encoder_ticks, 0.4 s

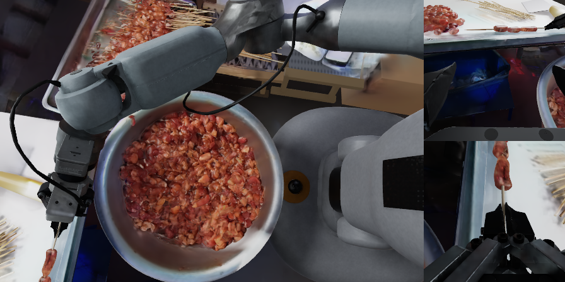R joints -1 75 -20 70 4 -16 -51, 645 156 510, 30 81 -51, 90 -7 43, 3. L joints 102 -57 -73 -133 -49 27 16, 420 351 568, 94 -22 -25, -22 -98 0, 92. Camera 350 40 1076, 2 -18 -98, -99 -10 0
2033,2904,1825,2845,2099,1862,1467,3,3209,1402,1217,530,1494,2351,2233,92

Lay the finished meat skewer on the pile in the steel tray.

2010,2860,1809,2951,2049,1889,1550,0,3209,1402,1217,530,1494,2351,2233,92
